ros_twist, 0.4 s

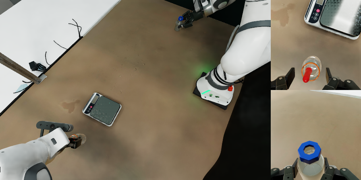R 384 -906 50, 68 38 -63, 49 -87 1, 55. L 494 142 116, 8 -19 -98, -91 -42 1, 68. Camera 230 -8 762, 20 -32 -93, -85 -52 0

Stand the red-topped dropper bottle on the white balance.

right_twist: {linear: {x: 0.004, y: 0.022, z: 0.082}, angular: {x: 0.00, y: 0.00, z: 0.04}}
right_gripper: {position: 0.014}
left_twist: {linear: {x: -0.011, y: 0.014, z: 0.000}, angular: {x: -0.02, y: -0.01, z: 0.00}}
left_gripper: {position: 0.067}
